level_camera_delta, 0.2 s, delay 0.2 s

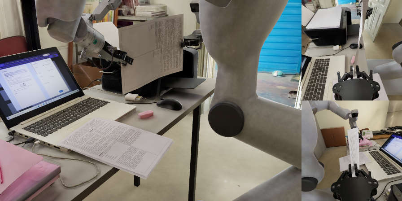R 112 184 1063, -57 7 -82, -82 0 57, 9. L -88 204 867, 42 54 73, 87 0 -49, 9. Camera 443, 0 36 93, 100 0 0

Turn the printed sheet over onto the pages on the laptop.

R502500503499500500515 L499500498500500500491
